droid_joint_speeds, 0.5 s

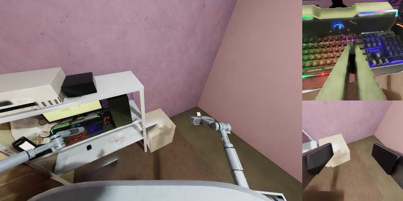R joints 115 -76 -88 -79 17 52 -8, 662 -408 155, 81 0 -59, 2 -100 2, 88. L joints -93 -38 127 -90 2 38 -75, 580 661 75, 68 20 -71, 30 -95 1, 0. Base. Camera 22 -2 846, 79 0 -61, 0 -100 0

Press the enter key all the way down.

[0.00, 0.00, 0.00, 0.00, 0.00, 0.00, 0.00, 0.00, -0.07, -0.09, 0.04, 0.07, 0.03, 0.01, 0.02, 1.00, 0.000, 0.000, 0.000]
